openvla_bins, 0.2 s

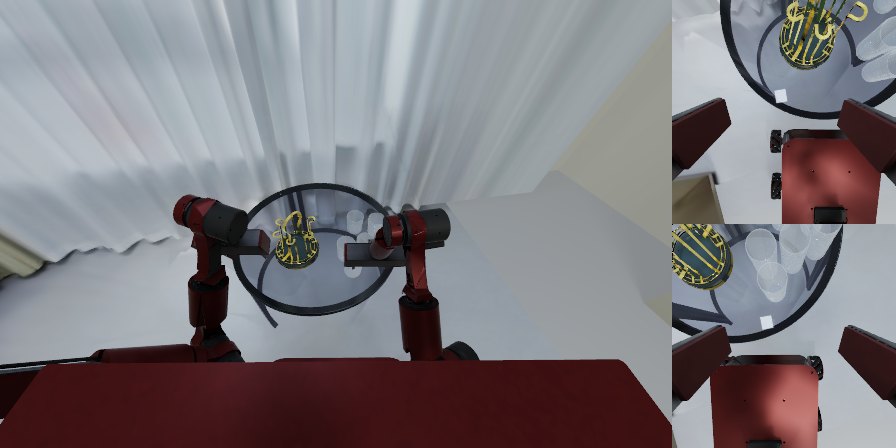R 100 120 675, 0 37 93, 100 0 0, 92. L -252 88 665, 0 38 92, 100 0 0, 92. Base. Head 0 48. Camera 858, -1 -67 -74

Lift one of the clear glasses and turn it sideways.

128 128 128 128 128 128 254 128 128 128 128 128 128 254 135 125 129 128 128
